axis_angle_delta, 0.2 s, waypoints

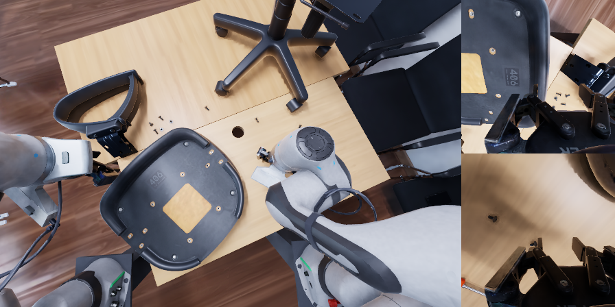R 367 -230 70, 1 -1 -100, 53 85 0, 53. L 378 276 216, 11 -2 -99, 68 73 6, 71. Camera 290 -54 742, 18 -4 -98, -6 -100 3

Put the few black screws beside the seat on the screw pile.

right position: 0.3 -4.3 0.3; rotation: 0.01 0.12 0.99 7.7; gripper: 5.3
left position: -2.3 2.2 2.8; rotation: -0.53 -0.37 0.76 8.9; gripper: 7.0
